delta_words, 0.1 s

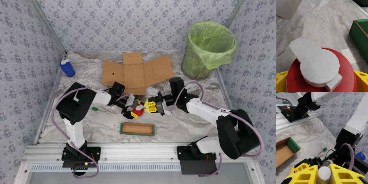R 39 680 308, -96 17 -23, -28 -69 66, 13. L -5 825 349, 87 42 -25, -25 -5 -97, 70. Camera 853, -1 87 50, 100 1 0

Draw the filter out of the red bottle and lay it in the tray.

R away 1 tipaway 0 close 13 L right 2 up 8 away 2 tipaway 1 cw 1 tipright 2 close 11
